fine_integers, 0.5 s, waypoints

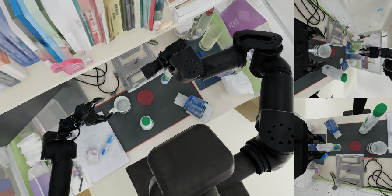R 391 -197 235, -1 -10 -99, 100 2 -1, 24. L 391 136 159, 7 -88 -47, -100 -8 0, 72. Camera 168 48 1154, 17 -9 -98, -48 -88 0
39059,-19737,23469,21514,21970,-1286,2440,39146,13587,15922,16305,-15043,9817,7223

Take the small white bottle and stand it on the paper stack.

38880,-12941,24401,21370,22596,-624,0,39072,12997,16021,16403,-15122,9741,7016
